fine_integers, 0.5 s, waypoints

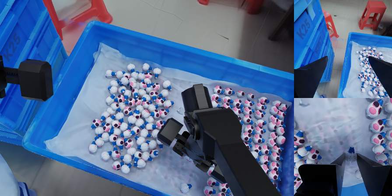R 289 -135 36, -2 0 -100, -44 -90 1, 21. L 358 233 282, 75 1 -66, 1 -100 1, 86. Camera 161 -42 670, 39 7 -92, 17 -99 0
28926,-13507,3609,30574,-7010,-367,2085,35821,23335,28174,28611,238,12949,8600

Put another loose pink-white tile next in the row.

29165,-13512,5074,30576,-7040,-405,1788,35830,23313,28204,28602,232,12961,8600
